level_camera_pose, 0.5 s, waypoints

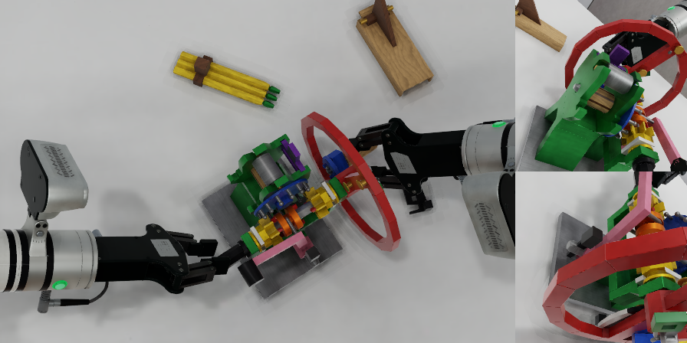R 123 858 254, -75 64 13, -45 -65 61, 35. L -50 818 134, 85 52 10, 44 -59 -67, 26. Camera 935, 0 96 27, 100 0 0
R531715313425564513455435561035 L487705283585552510544441433026

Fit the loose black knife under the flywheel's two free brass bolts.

R541712311457590498412458524035 L485695283583552518548447430026
